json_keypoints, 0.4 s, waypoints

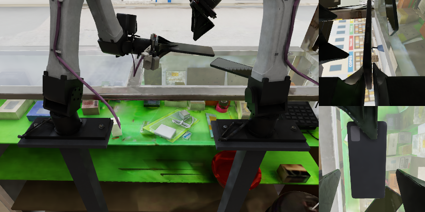R 339 -103 396, -1 66 -75, 100 -2 -3, 87. L 340 -38 340, 0 -99 -12, -2 12 -99, 9. Camera -415 -5 661, 78 3 -62, 3 -100 -1
{"right": {"points": [339.6, -182.6, 485.9, 285.2, -102.4, 397.2, 392.1, -104.2, 394.4]}, "left": {"points": [340.1, 81.5, 354.6, 339.4, -35.8, 325.3, 340.0, -39.4, 354.2]}}

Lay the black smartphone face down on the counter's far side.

{"right": {"points": [336.8, -183.3, 474.0, 283.8, -103.4, 384.1, 390.8, -105.2, 383.1]}, "left": {"points": [340.2, 81.5, 354.7, 339.6, -36.3, 330.0, 340.0, -38.8, 349.8]}}
